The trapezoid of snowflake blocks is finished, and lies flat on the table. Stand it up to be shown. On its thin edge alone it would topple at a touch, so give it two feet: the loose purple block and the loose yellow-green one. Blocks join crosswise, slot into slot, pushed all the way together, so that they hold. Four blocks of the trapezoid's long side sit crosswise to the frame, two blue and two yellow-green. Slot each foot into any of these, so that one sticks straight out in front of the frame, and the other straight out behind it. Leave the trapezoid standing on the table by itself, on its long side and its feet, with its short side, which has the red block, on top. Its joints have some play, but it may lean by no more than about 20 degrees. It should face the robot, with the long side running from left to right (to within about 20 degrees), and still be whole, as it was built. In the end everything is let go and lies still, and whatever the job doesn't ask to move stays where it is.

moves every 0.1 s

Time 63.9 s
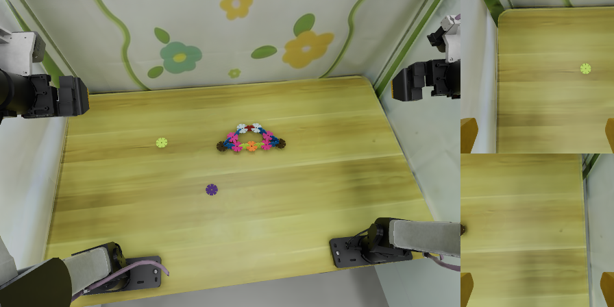C563 R600611350497590543599498511094 L421607331495586551599499512094

L502501500498500497460
L503502499495501493460
L512506499491502488473
L519506501491502485491
L528511500491501485500
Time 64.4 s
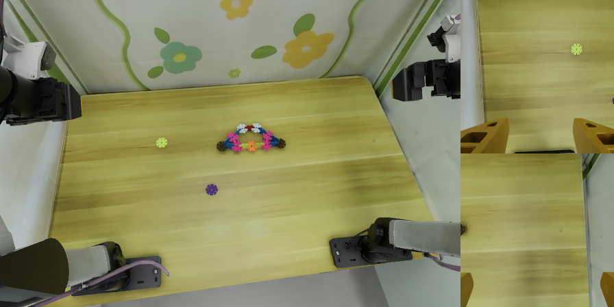C563 R600611350497590543599498511094 L425613329506593536599489511046

L534514499491500486500
L533513498492499488500
L534520495490498488500
L535524495489497489500
L538527494487497490500
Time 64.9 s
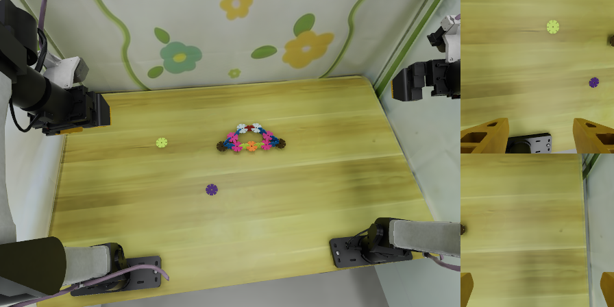C563 R600611350497590543599498511094 L438620327518596522597479512046

L527517497492497493500
L526517498492496494500
L530520498492496494500
L536526496489496494500
L526518497492496495500
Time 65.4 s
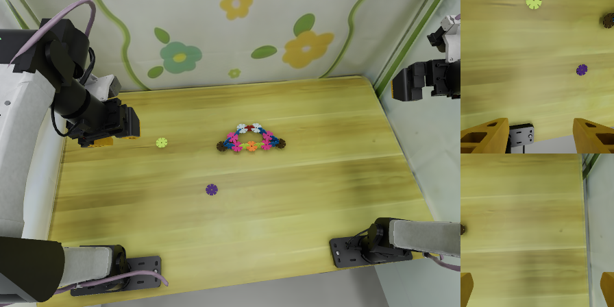C563 R600611350497590543599498511094 L449629324524597510596475515046

L526519497491495496500
L530521496491496496500
L536527494488496496500
L526519496491495496500
L526519496491495497500
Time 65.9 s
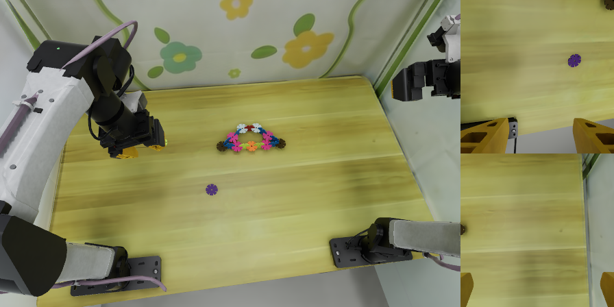C563 R600611350497590543599498511094 L460638323526597498595475520046

L529521496490495498500
L535527493488496498500
L525521495490496498500
L525520494490495499500
L529522495490495500500
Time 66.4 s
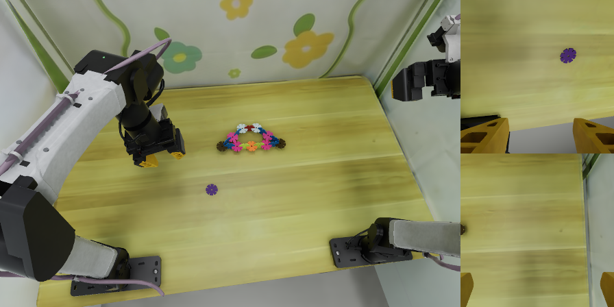C563 R600611350497590543599498511094 L470646321526596487595478524046

L535528493487496500500
L525521493489495500500
L524521493489495501500
L527523494488495502500
L533530493485496502500
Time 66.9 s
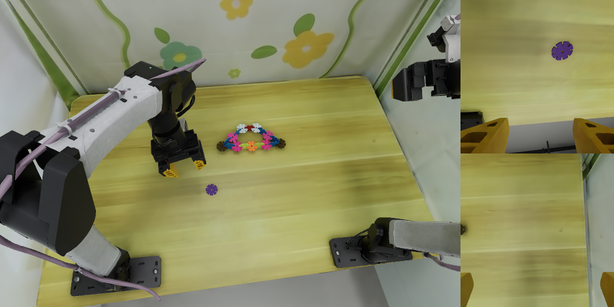C563 R600611350497590543599498511094 L480657318523593472595485528046

L525521495489495501500
L523516498491495502500
L522513499492495503500
L524516500491496503500
L522515501492496503500
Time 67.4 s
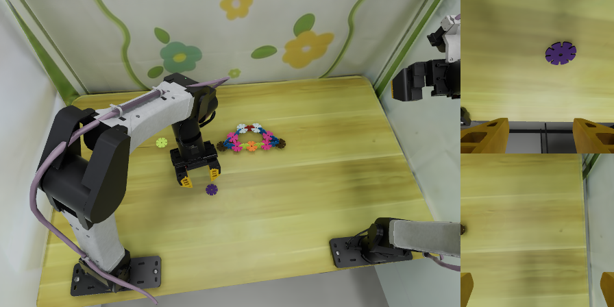C563 R600611350497590543599498511094 L487666316517589459595496532046

L517507503495496501500
L514505504498497500500
L512505504499497499500
L512506503
L512507503499498499500
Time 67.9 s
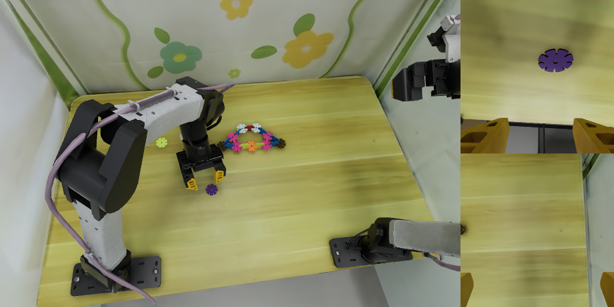C563 R600611350497590543599498511094 L490670315516588455594500534046

L511507502
L511508502498498500500
L511507502
L510505502
L509501503
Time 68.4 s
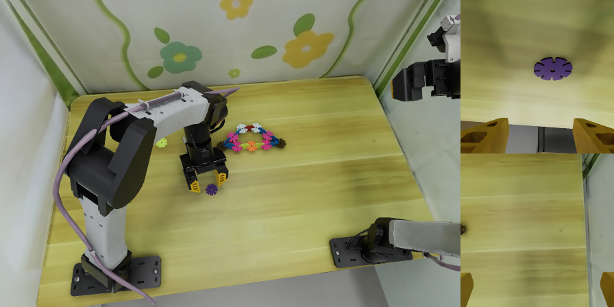C563 R600611350497590543599498511094 L491673315515587453594502534046

L508499503
L508499504
L508499504
L508499504
L506499503
L504500502
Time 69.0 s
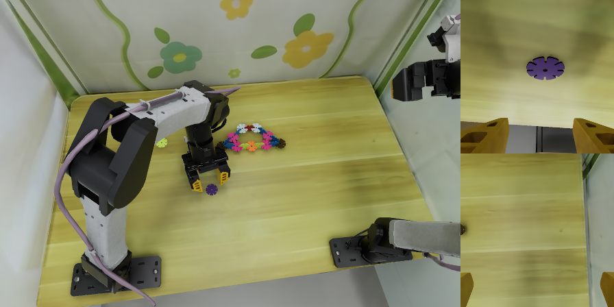C563 R600611350497590543599498511094 L493673316517587454594501535046

L502500501
hold
hold
hold
L500509502
L500516502
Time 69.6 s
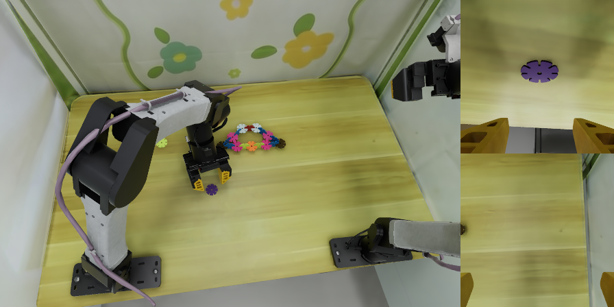C563 R600611350497590543599498511094 L494674317518588455593499536046

L499519501499501500500
L496514497
L495513495
L495513494
L494514493497501502500
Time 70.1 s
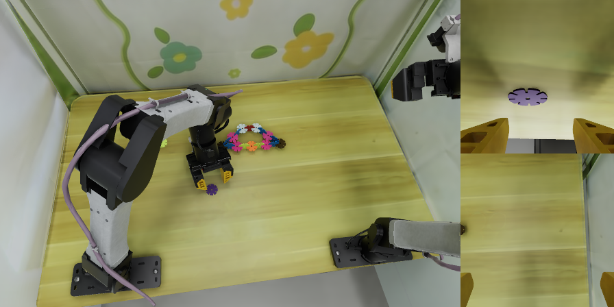C563 R600611350497590543599498511094 L495679319519588456593498536046

L493514492497501502500
L493511492497501502500
L493510491497501502500
L493511492498501501500
L493512492498501501500
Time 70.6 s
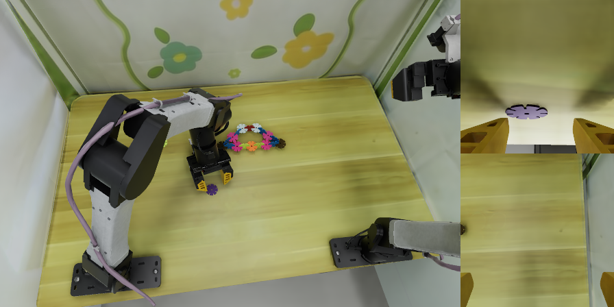C563 R600611350497590543599498511094 L495682319519588456593498536046

L492509491497501502500
L492506491497501502500
L493505491497501502500
L493505492497501502500
L493505492497501502500
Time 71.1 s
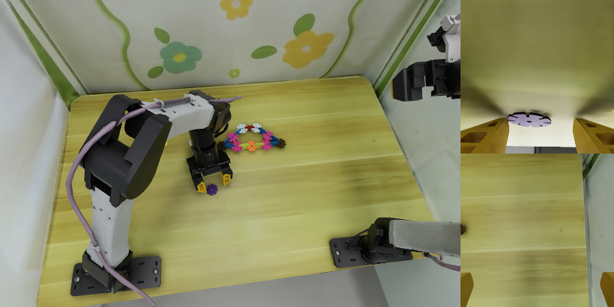C563 R600611350497590543599498511094 L495683318518588456593499536046

L495504494
L496503496
L497502498
L497502498
L497502498
L497502498
L497502498
L497502498
L497502498
L497502498
L497502498
L497502498
L495502497
L493502495
L493502495
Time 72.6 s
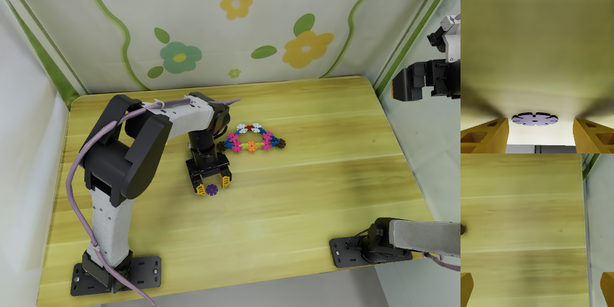C563 R600611350497590543599498511094 L494683316518587453593499536046

L494502496
L495502499
L494502499
L494502499501501501495
L495502499501501501495
L495502499501501501494
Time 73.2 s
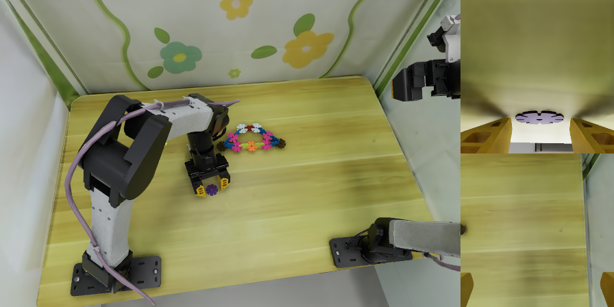C563 R600611350497590543599498511094 L494683315519586453593499536041

L496502500501501501494
L496502501501501501494
L497502502502501501494
L497502502502501502494
L497502502502501502494
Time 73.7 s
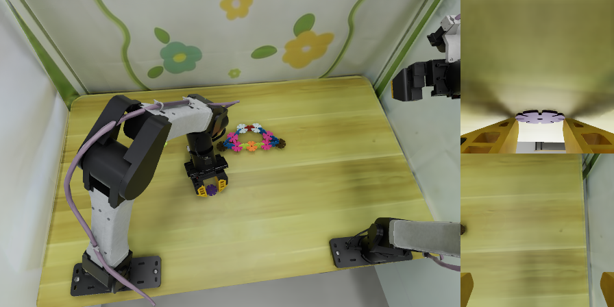C563 R600611350497590543599498511094 L493683315519586452594499535031

L497502503502501502494
L497502504502501502495
L496502504502501502495
L497501504502501502507
L497502503
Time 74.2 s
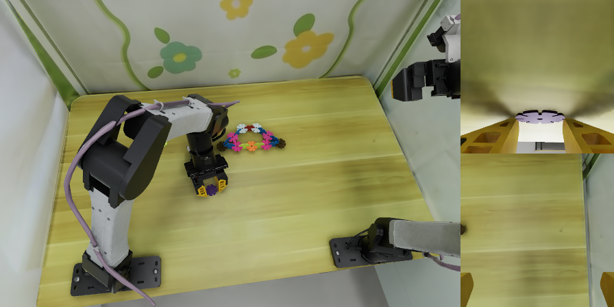C563 R600611350497590543599498511094 L493683315519586452594499535031

L497502503
L497501503
L497501503
L497501503
L497501503
L497501503
L497501503
L498501503
L498501503
L497501503
L497501503
L500491505503502501500
L504480508505503500500
L508477513511507496500
L514473514514510491500
L520469514517514486500
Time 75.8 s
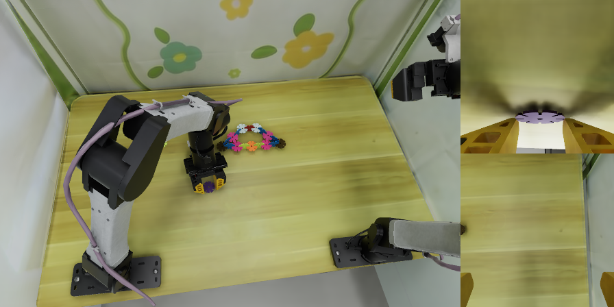C563 R600611350497590543599498511094 L492682317513589457596499527031

L525465515519515483500
L526465516519516482500
L526467514518516483500
L527468514518516483500
L528468514518516483500
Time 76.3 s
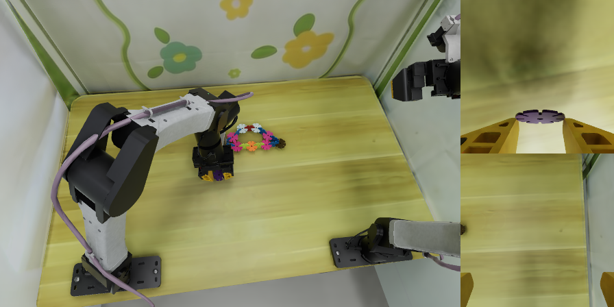C563 R600611350497590543599498511094 L499677324520595476598481504031

L528468513517517483500
L528468512517517484500
L529469513517518484500
L530468513517518484500
L531467514517518483500
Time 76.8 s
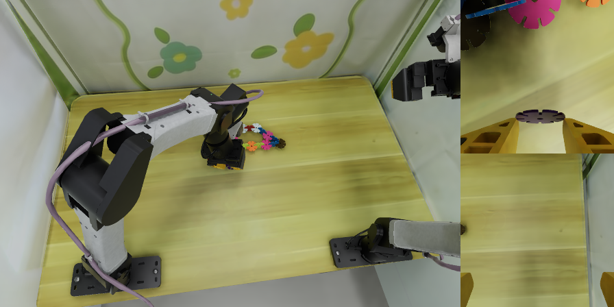C563 R600611350497590543599498511094 L506674331529595492593470479031

L532466514517518483500
L532466514518519483500
L532465513518519483500
L532465512518520483500
L531466510517520483500
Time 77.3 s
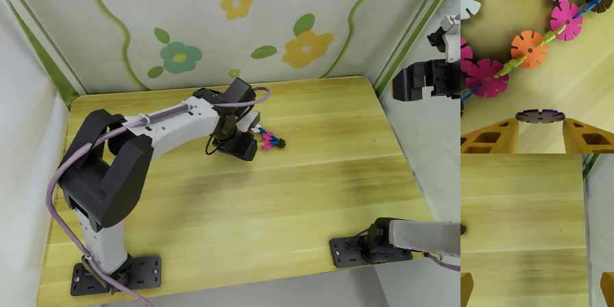C563 R600611350497590543599498511094 L515671340541591507582467453031

L530468509517520483500
L530470506516521484500
L529473502514522484500
L528476500514522484500
L527480498513523484500
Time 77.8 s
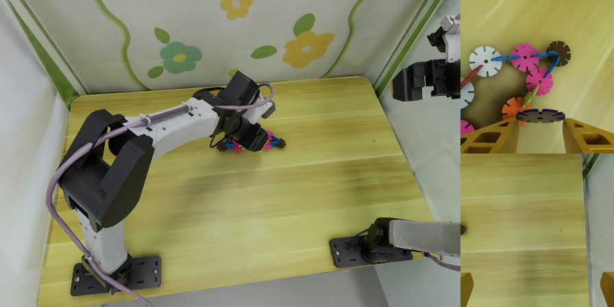C563 R600611350497590543599498511094 L524666349556580520565472429031

L525483497512523485500
L524486497512523486500
L523490496511523487500
L516496491506518490500
L514498490505518490500
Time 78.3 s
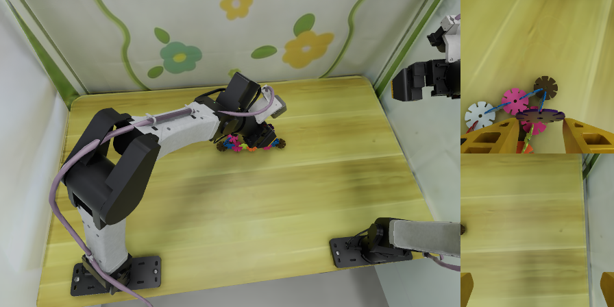C563 R600611350497590543599498511094 L531664352569569522546483413031

L513495492506518490500
L512494493505517490500
L510496493507517490500
L510496493508519488500
L508497491505517490500
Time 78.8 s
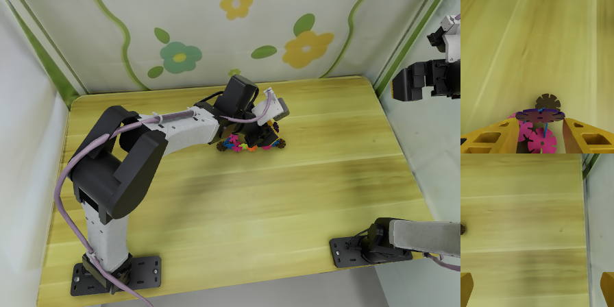C563 R600611350497590543599498511094 L535664354578559521531493405031

L507498490505517491500
L507498490507518490500
L506496490504515491500
L503497488500512493500
L503494488498509494500
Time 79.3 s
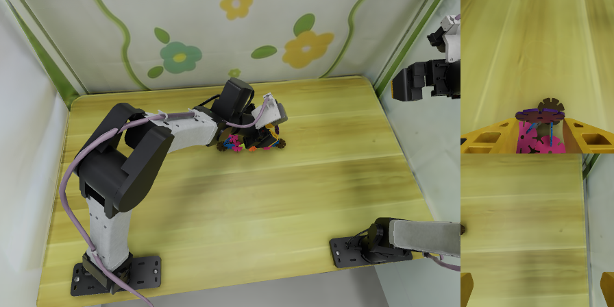C563 R600611350497590543599498511094 L536666355583554518520501402031

L503492489497508494500
L503492490496507495500
L503492491496506495500
L503493492497506496500
L503494493497505496500
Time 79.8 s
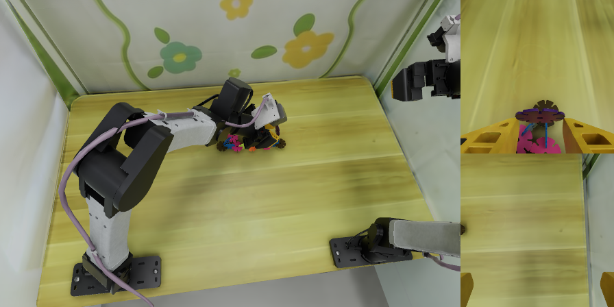C563 R600611350497590543599498511094 L536665353585551514517499401031

L502495495498504497500
L502496497
L501497499
L501497500
L501497501
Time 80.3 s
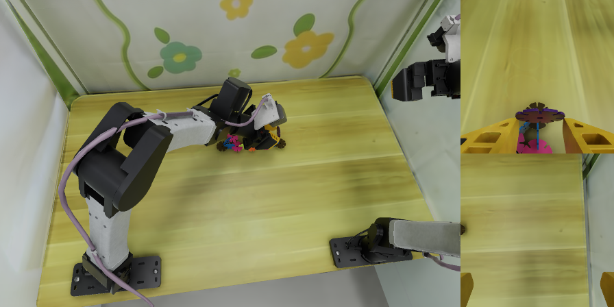C563 R600611350497590543599498511094 L537664352586550510513497401031

L501498502
L501498502
L501498502
L501498502
L501498502
L501498502
L501498502
L500498502
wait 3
L500506502500499502500
L499511502
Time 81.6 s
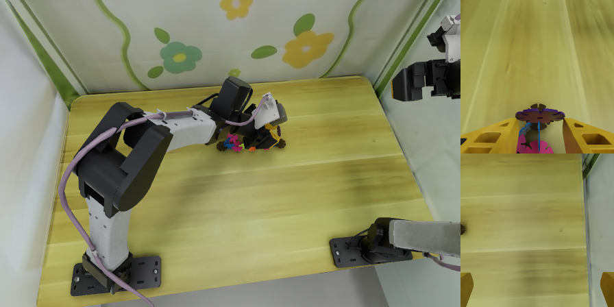C563 R600611350497590543599498511094 L537664352586550510514497401031

L499514503501498503500
L499514502500499503500
L499514501
L500513501
L500513500
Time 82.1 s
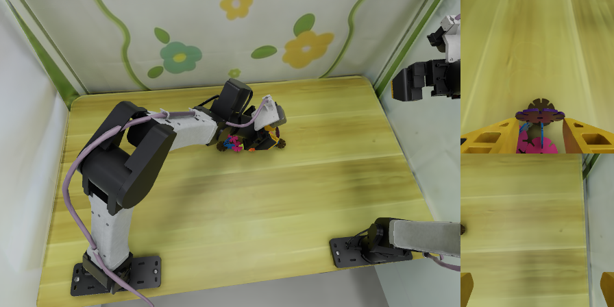C563 R600611350497590543599498511094 L536667353585552511514498401031

L500514500
L500515500
L499515499
L498513497
L498510497
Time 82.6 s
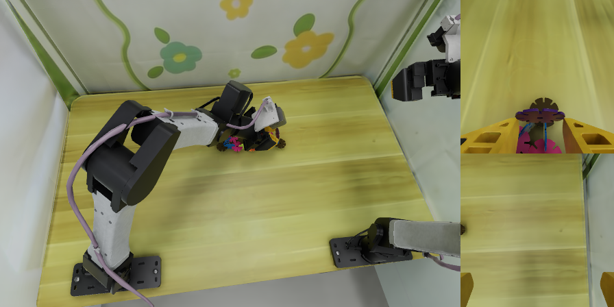C563 R600611350497590543599498511094 L537669353585551511514498401031

L498509497
L498509497
L498509497
L498510496
L497510496
L498508496
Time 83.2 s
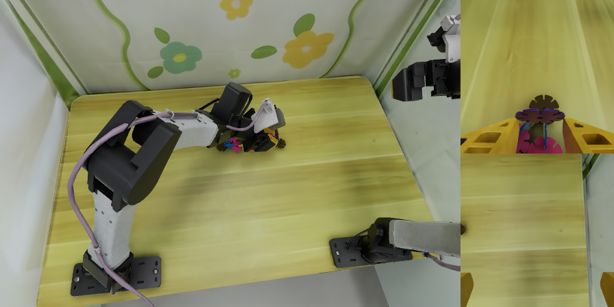C563 R600611350497590543599498511094 L536671353585552512515498401031

L499504498
hold
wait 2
L501502498
L501505497499500501500
L500506497
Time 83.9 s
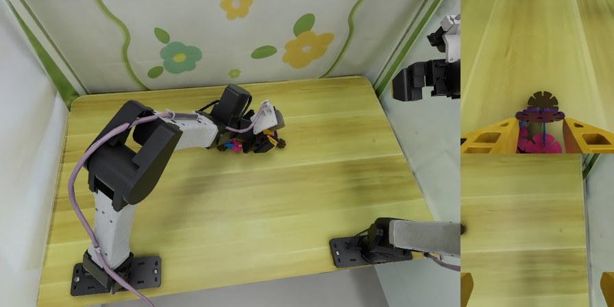C563 R600611350497590543599498511094 L536672353584552512515498401031

L500505499500501501500
L500503499
L500502499501502501500
hold
hold
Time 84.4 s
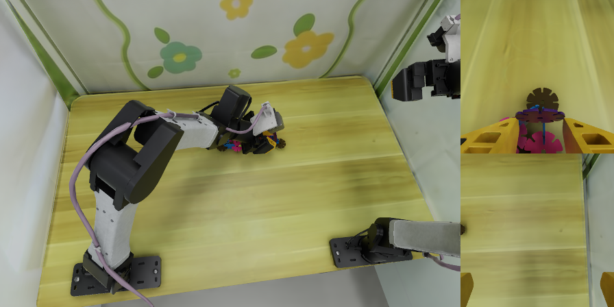C563 R600611350497590543599498511094 L536673353584553511514499401031

hold
hold
hold
L501498500
L502498501
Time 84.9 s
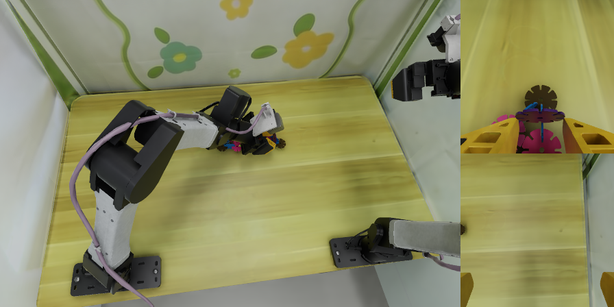C563 R600611350497590543599498511094 L536674352584554511514499401031

L502497501
L502497501
L502496502
L502496502
L502496501
L502497500501501498500
L502499499
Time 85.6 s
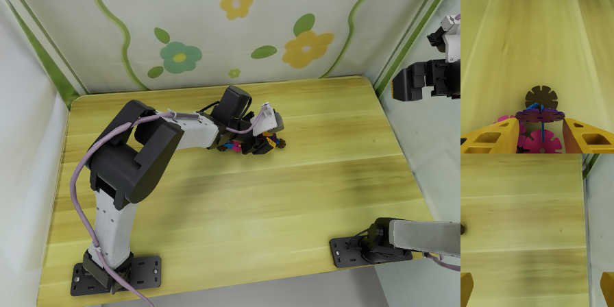C563 R600611350497590543599498511094 L536674353584554511513499401031

L501501499
L501503499
L500504499
L500504498
L500502498
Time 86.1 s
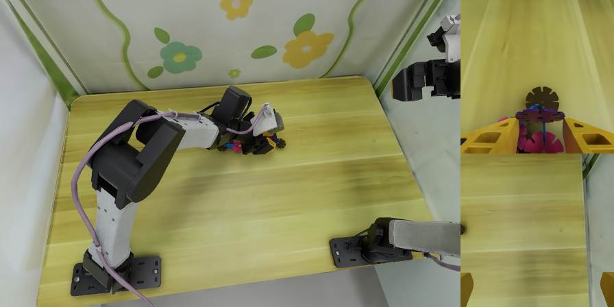C563 R600611350497590543599498511094 L536674353584553511513499401031

L500501498
L500501498
L500501498
L500502498
L499502498
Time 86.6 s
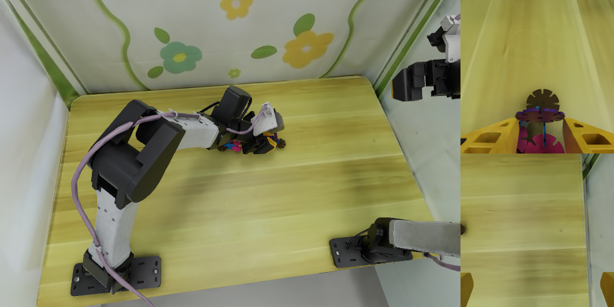C563 R600611350497590543599498511094 L536674353585552511513500401031

L499503498
L499503498
L499503498
L498503498
L498503498
L499502499
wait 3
L500502500499500501500
L500504500
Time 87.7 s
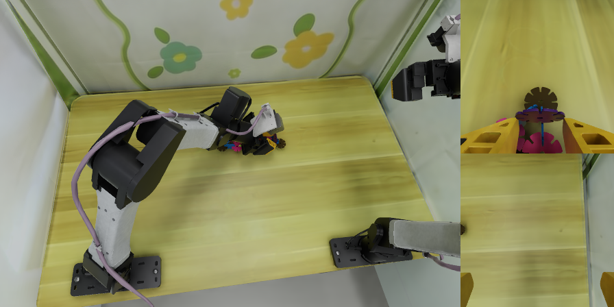C563 R600611350497590543599498511094 L536675352584553510513499401031

L500505500
L500506500
L500506500499500501500
L500506500
L500504501
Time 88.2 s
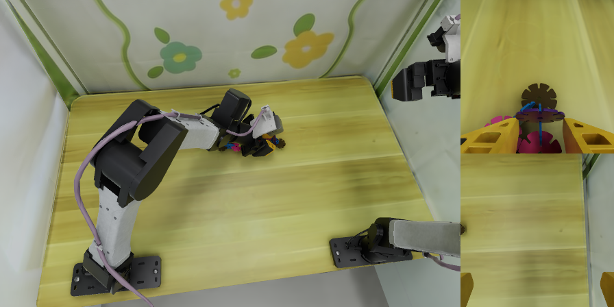C563 R600611350497590543599498511094 L536677352584553509512498401031

L500504501
L500503501
L500502501
L500502501
L500502502
L500502502
L500502501
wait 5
L500502502
L500504502
L500505501
L499504500
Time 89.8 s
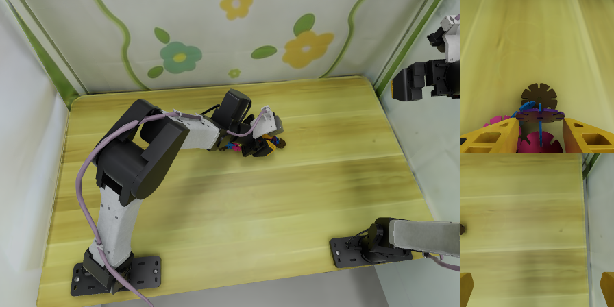C563 R600611350497590543599498511094 L536677352584553509512498401031

L498504500
L498504500
L499504500
L499504500
L499504500
L498504500
L498504500
L499504500
L499504500
L499503500
L499503500
L499503499
L499503499
L499503500
L499503500
L499503499
L499501499
L499499499
L499499500499500501514
L499499500499500501509
L500495501
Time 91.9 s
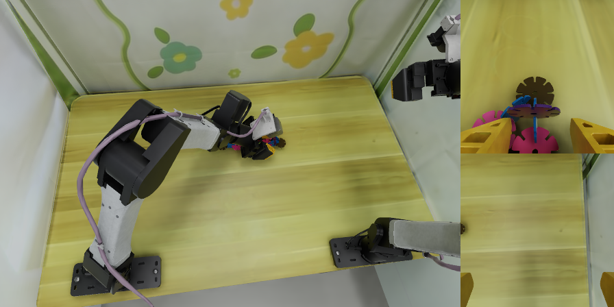C563 R600611350497590543599498511094 L536679352584554508511498401041

L501493501
L501493501
L501493501
L501493501
L494481501
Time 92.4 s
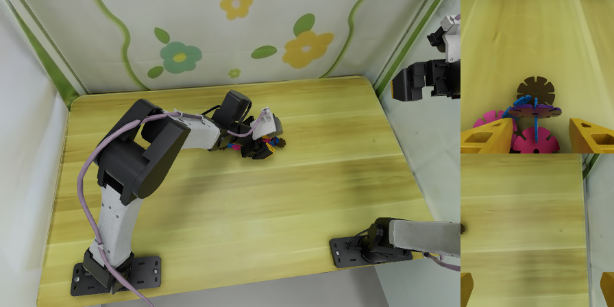C563 R600611350497590543599498511094 L536679352583555508511497401041

L486469501
R497503500496500500460 L481465502497495499500
R493505500491499499460 L479462506495490498500
R482512502487499498460 L481462506494487498500
R473516506487500498471 L484463505493486498500
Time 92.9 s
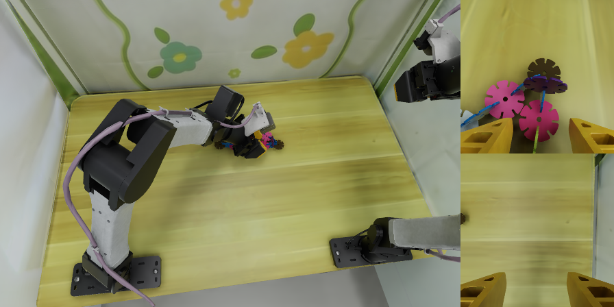C563 R595615349496595532599499516037 L528676351578561508522485404041

R473516505489502498483 L487466504494488498500
R474517505490504498500 L486469505494488498500
R473518505492505497500 L485470505494487498500
R470520505492505497500 L484470505494487497500
R469523504491505498500 L483470505493487497500
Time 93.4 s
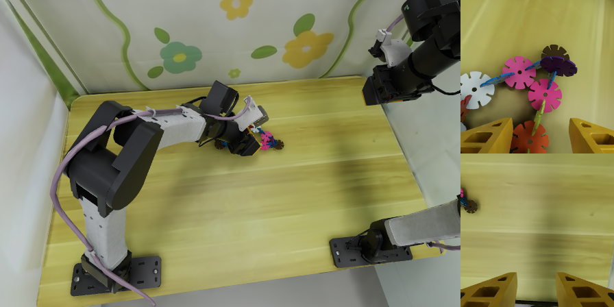C563 R581623351498598518598499519027 L522674351573567511538473411041

R470526504490505498500 L483470505493487498500
R470528504491505498500 L483471505494487498500
R469529504491505497500 L484469506495487497500
R468530504491505497500 L484469506495487497500
R469530504491505497500 L483470506495487497500
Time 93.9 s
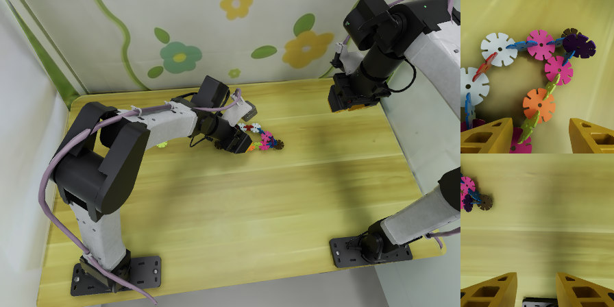C563 R568634352500600505598499518027 L514673350567573512554462425041

R469530505492504498500 L483471506495487498505
R468529505492504498500 L482471507495487498505
R467528505492503499500 L483470508496487497500
R465527506492503499500 L483470510496487497500
R464525507493503500500 L483470511496487498500
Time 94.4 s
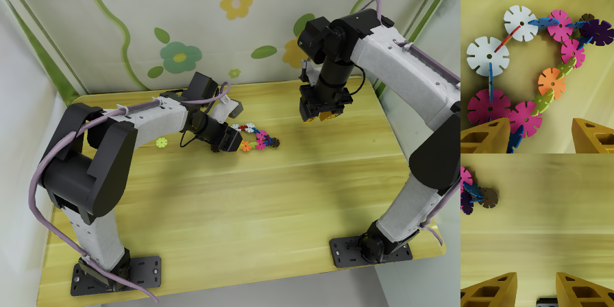C563 R556647353506599491598496518027 L506673349561578510567455442045

R463525506493503501500 L484470511496487498500
R464527505491503501500 L483470513497487498500
R464529505490503501500 L483470513497487498500
R466529504489503501500 L483470513498487498500
R471530502491502501500 L480470513497485498500
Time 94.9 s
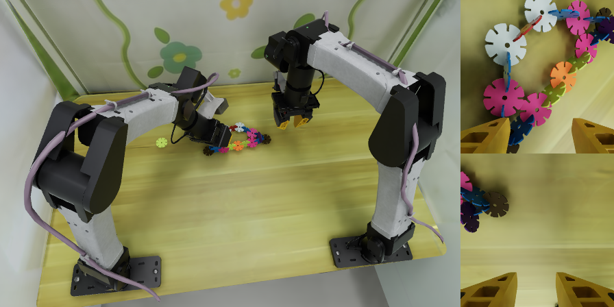C563 R544660355507597479598497518027 L497673349555583506578451462045

R476530500493502501500 L476471513495483499500
R483519500496502502500 L474471514494482500500
R488509501498502502500 L474472515494481500500
R492501502 L475474515494481500500
R493500502 L474478514492481501500
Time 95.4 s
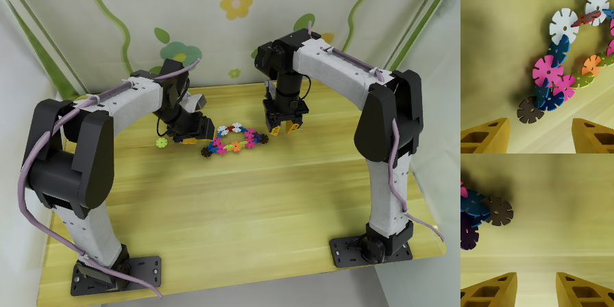C563 R540666354508596473598497518027 L485670349548588501587452491045

R493501502 L475482514492481501500
R493501502 L475486515491481501500
R494502501 L475492512489481502500
R496502500 L475494511489481502500
R498501499 L476494512489481503500
